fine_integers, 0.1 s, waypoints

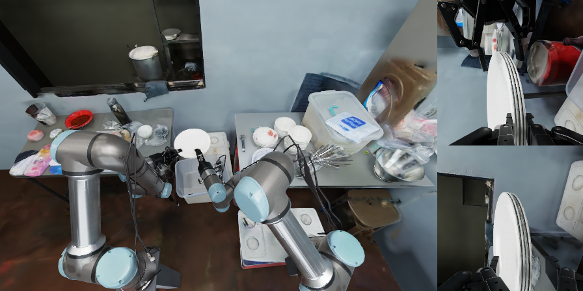R 518 132 131, 91 31 -26, -23 -14 -96, 61. L 547 237 127, 57 -77 -29, -17 23 -96, 17. Camera -97 50 971, 62 -3 -78, -7 -100 -1
51840,13225,13070,-16064,10819,-8902,6114,54707,23673,12719,-7014,21480,-15962,1731

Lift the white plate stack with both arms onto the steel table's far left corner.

52353,13424,12688,-16106,10806,-8900,6100,54744,23670,12793,-6966,21456,-16054,13
